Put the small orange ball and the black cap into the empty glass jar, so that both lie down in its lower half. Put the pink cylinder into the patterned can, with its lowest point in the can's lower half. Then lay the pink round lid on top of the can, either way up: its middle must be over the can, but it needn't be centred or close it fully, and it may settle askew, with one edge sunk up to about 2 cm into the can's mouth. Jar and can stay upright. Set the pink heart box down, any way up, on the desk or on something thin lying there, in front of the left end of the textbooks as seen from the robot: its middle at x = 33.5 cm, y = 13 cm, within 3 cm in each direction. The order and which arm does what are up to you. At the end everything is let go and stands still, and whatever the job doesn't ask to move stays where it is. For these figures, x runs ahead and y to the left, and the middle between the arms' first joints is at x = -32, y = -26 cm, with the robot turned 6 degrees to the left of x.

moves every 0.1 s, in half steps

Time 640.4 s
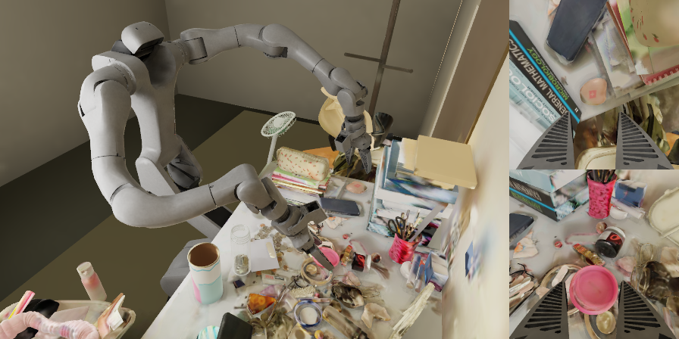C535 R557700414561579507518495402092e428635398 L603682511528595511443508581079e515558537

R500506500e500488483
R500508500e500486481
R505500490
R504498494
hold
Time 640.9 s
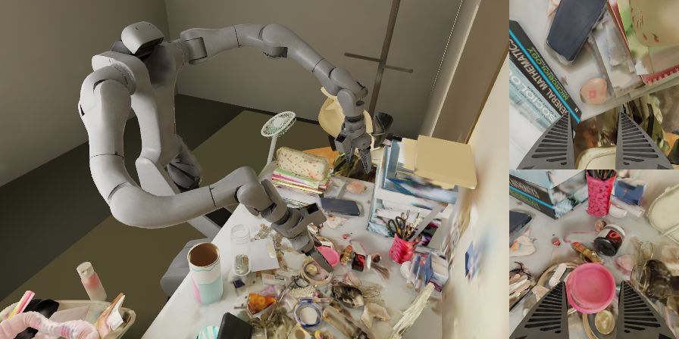C535 R557701414561579507518495402092e427634396 L603682511528595511443508581079e515558537

hold
R499500504
R499500504
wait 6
R500500500500500500492
R500500500500500500492
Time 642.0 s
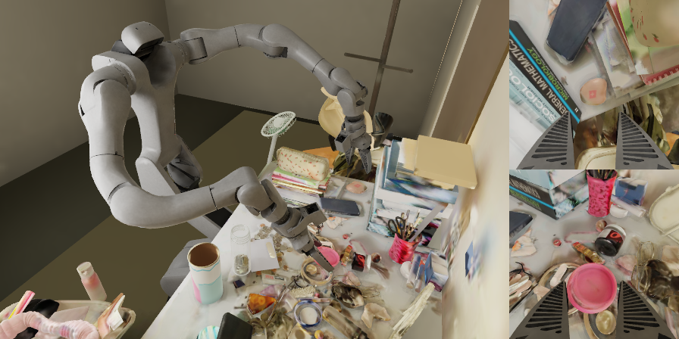C535 R557701414561579507518495402087e427634396 L603682511528595511443508581079e515558537

R500500500500500500484
R500500500500500500490
R500498500500500500492e502490489
R500498500500500500493e503488486
R501478491498502501493
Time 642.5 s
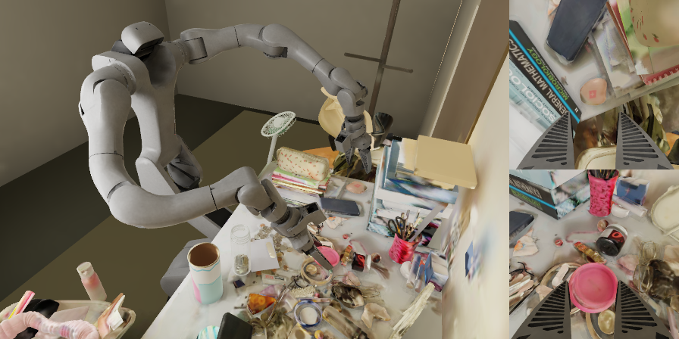C535 R556701415560580507518495402082e427632394 L603682511528595511443508581079e515558537

R502460493
R491436482502504495490
R479424471505506492490e467480461
R459432451507512491490e442478451
R458430437507514489490
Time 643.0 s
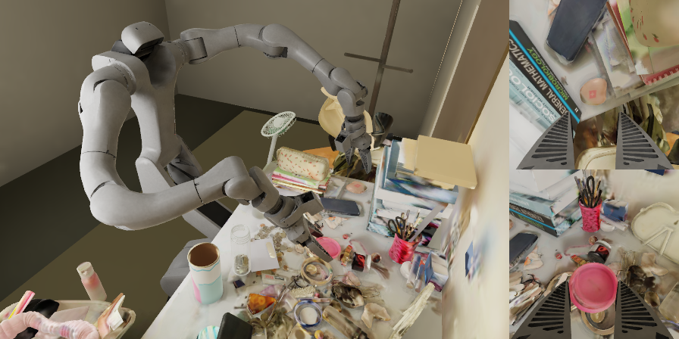C535 R553683408566575507511500401082e422629388 L603682511528595511443508581079e515558537

R468466458502508495490
R483500487
R496504499
hold
hold
R498502501502500499490e496502501
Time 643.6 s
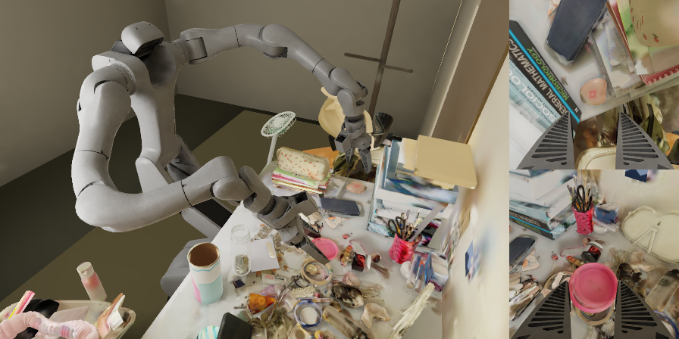C535 R550680405567574506509500400082e416628385 L603682511528595511443508581079e515558537

R496500501504502499490e491506503
R495498498507502495490e481510505
R491496499512500493490e470514505
R483498495514500493490e458516507
R477496489514502491490e448518508
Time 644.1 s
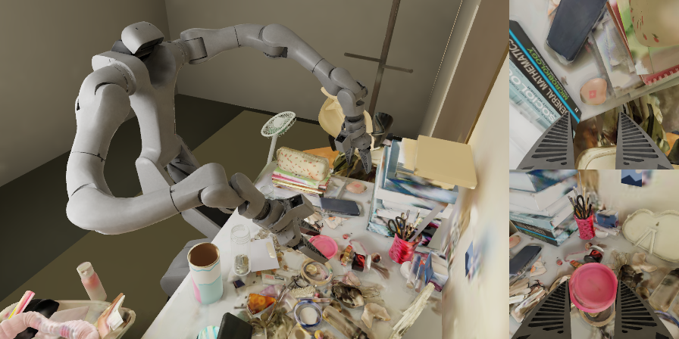C535 R549677404571569513509509401082e410630386 L603682511528595511443508581079e515558537

R469494486515502488490e438518510
R461492480515500488490e429516511
R449492472513498489490e423512511
R441488466509498488490e417508511
R429488462507496489490e410502511
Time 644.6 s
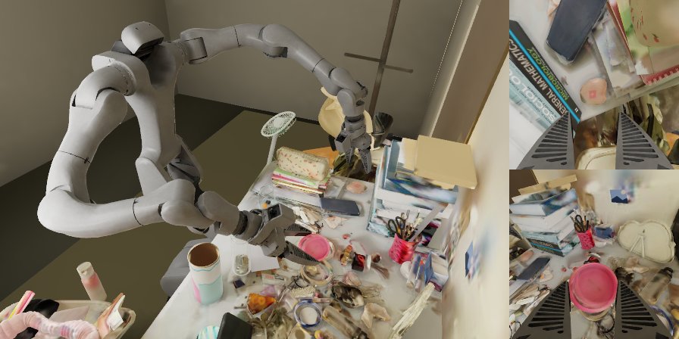C535 R539669396580557520511519402082e393633388 L603682511528595511443508581079e515558537

R416486462503494490490e407494512
R405486462497492492490e404486511
R397486469494488494490e403476509
R389488476490484497490e405468509
R383490483487480500490e412460509
